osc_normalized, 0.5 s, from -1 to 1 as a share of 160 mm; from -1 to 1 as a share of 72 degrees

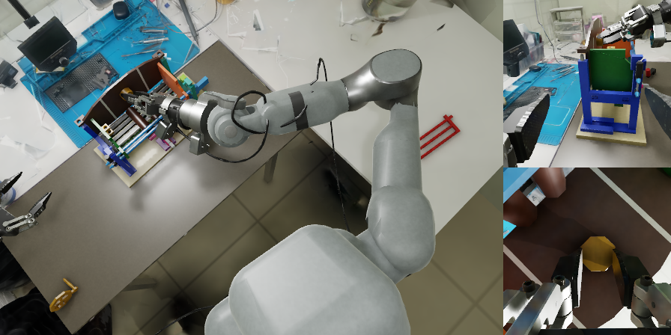R 617 52 190, 81 50 -30, -16 68 72, 28. L 526 330 213, 40 -90 -17, -91 -41 0, 80. Camera 98 34 1074, 22 -14 -96, -55 -84 0

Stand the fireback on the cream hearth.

[-0.001, 0.000, -0.044, 0.000, 0.000, 0.000, 1.00, 0.000, 0.000, 0.000, 0.000, 0.000, 0.000, -0.60]
